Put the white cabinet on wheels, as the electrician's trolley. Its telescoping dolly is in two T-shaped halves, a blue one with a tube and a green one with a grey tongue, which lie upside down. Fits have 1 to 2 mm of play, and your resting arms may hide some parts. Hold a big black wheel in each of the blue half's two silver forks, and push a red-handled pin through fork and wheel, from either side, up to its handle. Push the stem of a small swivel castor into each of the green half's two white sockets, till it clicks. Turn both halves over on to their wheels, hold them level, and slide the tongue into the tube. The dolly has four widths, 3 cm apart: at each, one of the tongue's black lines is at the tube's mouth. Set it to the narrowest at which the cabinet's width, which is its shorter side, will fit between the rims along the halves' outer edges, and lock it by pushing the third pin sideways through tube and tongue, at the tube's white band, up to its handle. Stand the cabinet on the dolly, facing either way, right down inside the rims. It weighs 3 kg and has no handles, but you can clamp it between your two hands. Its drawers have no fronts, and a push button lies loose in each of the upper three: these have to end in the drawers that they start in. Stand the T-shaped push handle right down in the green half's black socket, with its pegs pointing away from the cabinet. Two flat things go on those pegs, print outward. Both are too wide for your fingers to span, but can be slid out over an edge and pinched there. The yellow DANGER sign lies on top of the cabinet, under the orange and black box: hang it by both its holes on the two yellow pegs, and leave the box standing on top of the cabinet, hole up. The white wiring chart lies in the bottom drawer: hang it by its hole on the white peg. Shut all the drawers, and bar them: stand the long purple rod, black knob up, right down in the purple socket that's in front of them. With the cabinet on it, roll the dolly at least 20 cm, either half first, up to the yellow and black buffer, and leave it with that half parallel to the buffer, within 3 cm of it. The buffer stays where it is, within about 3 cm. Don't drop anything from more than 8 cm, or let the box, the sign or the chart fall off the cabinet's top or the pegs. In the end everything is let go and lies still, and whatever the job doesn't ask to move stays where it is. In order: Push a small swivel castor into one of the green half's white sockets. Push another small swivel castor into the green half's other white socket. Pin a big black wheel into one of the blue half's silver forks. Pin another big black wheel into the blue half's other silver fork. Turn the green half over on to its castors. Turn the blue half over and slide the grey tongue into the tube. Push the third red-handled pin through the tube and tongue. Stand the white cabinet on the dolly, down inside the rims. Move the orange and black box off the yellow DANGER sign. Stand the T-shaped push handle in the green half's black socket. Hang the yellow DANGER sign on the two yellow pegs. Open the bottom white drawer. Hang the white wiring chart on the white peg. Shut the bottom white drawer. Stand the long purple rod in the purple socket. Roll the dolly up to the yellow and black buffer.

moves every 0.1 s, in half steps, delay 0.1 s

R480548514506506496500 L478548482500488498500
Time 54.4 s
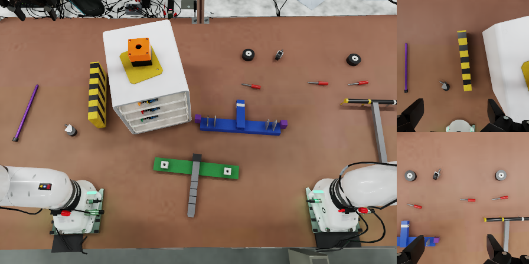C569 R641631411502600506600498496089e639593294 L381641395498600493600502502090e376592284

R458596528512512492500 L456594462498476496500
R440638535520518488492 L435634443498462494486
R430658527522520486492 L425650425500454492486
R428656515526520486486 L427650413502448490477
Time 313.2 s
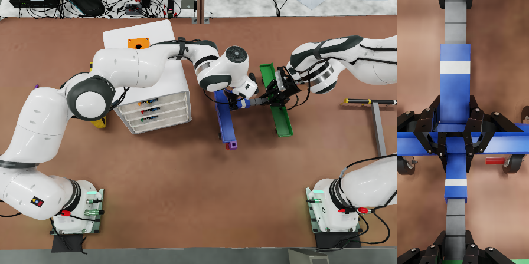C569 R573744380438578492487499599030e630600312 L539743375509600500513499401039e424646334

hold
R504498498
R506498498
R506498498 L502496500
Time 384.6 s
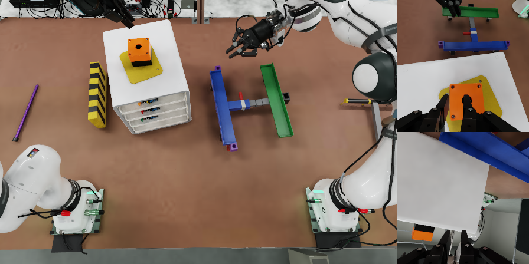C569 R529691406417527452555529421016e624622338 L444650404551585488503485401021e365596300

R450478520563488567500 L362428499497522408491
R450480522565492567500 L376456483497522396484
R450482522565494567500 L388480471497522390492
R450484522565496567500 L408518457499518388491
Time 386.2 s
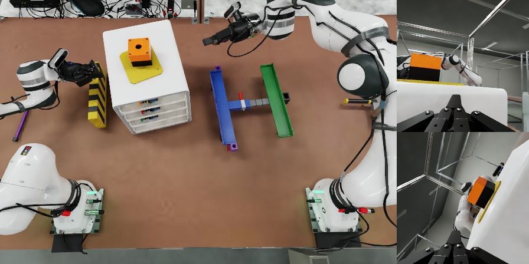C569 R506675406414484452464585537000e622637347 L409692383590469470466494406000e302659307

R448520522561530565500 L500504532514492500500
R446528520559532563500 L498504530514492500500
R446534520559534561500 L498500528514492498500
R444542517557536561500 L496496528514492498500
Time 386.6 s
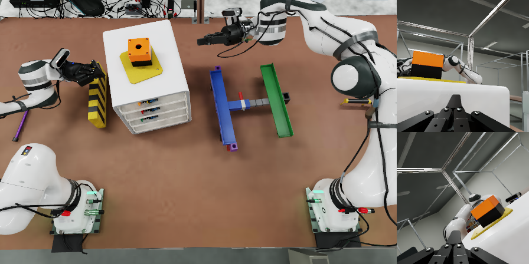C569 R500676406416472454447554565000e620643350 L410694384590469470466494406000e303659308

R444550515557538561500 L496494526514492498500
R444562513553538556500 L494492526514492498500
R446574512548538552500 L494492526514492498500
R452574512532530536500 L496492524512492500500
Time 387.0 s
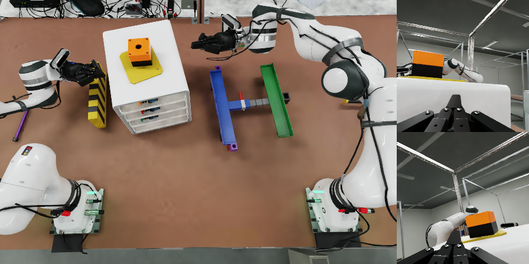C569 R494681406418463456448515584000e617652352 L410694384590469470467496406000e303659308

R458570514516520522500 L500492518508494500500
R466556514506514512500 L502494512
R470544514502512508500 L502496504
R472538512502510506500
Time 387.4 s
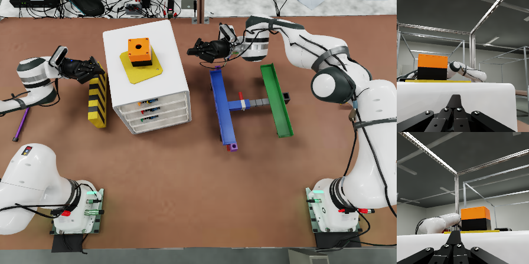C569 R491689406420458457452502588000e614661353 L409693387591471471470500405000e303659309

R472538508500510504500
R476534506500510504500
R478532506500510504500
R480528506500510504500
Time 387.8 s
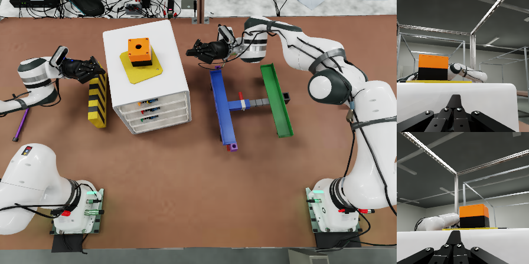C569 R490690406420458457453501588000e613664353 L410693387591471471470500405000e303660309

R480526506500508504500
R480526506500508504500
R480526506500508504500
R480524506500508502500
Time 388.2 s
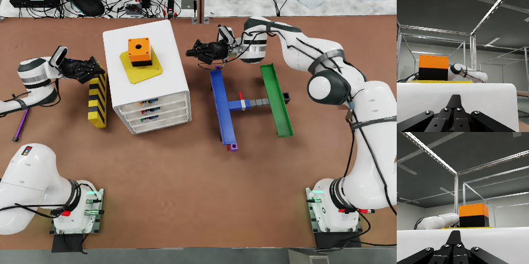C569 R489691406420457458453500588000e612665353 L409693388591471472470500405000e303660308

R484518508498508502500
R490508508 L502498496
R496500506 L502500496
R500496504
